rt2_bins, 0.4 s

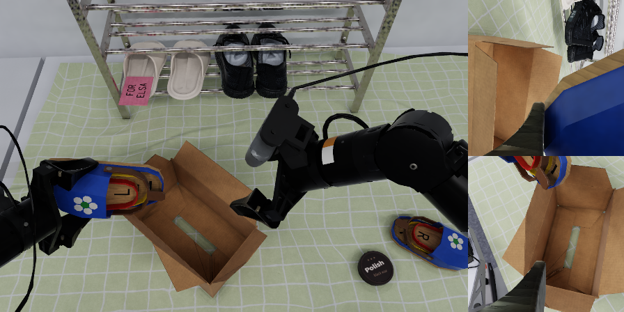R 252 15 335, 24 64 -73, 89 -45 -11, 95. L 269 272 285, 74 -46 -48, 43 -23 88, 86. Camera 6 50 777, 54 -2 -84, -3 -100 0

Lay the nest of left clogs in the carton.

0 128 128 129 128 127 128 10 127 80 130 142 107 73 138
